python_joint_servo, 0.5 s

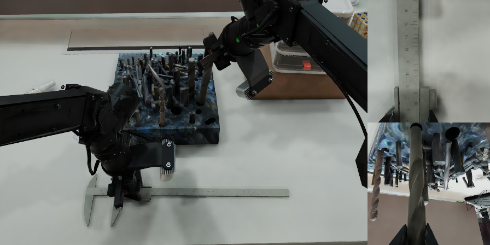R joints 22 118 118 -49 -13 164, 498 -72 202, 49 43 -75, -65 76 1, 16. L joints -28 115 79 -46 15 64, 324 78 14, -3 -30 -95, -100 5 1, 29. Camera -124 13 718, 66 -4 -75, -5 -100 1
right.servo_j([0.388, 2.067, 2.053, -0.849, -0.225, 2.868])
right.gripper.move(0.016)
left.servo_j([-0.488, 2.002, 1.381, -0.797, 0.261, 1.115])
left.gripper.move(0.029)

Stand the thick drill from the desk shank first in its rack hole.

right.servo_j([0.383, 2.064, 2.009, -0.806, -0.246, 2.832])
right.gripper.move(0.000)
left.gripper.move(0.018)
